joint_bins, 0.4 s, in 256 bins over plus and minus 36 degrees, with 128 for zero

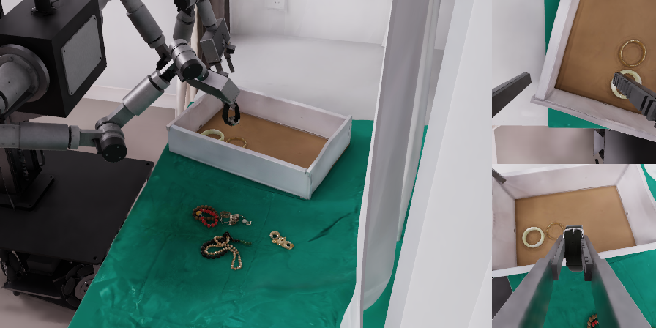R joints 161 -121 -94 -56 13 99 -28, 468 113 245, 28 52 -81, 89 -46 1, 16. L joints -118 -85 106 -134 -13 142 -25, 393 401 165, 30 0 -95, 1 -100 1, 92. Camera 880 -1479 1275, -18 78 -61, 98 22 0

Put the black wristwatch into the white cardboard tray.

130 124 127 181 128 74 127 0 128 128 128 128 128 128 128 255
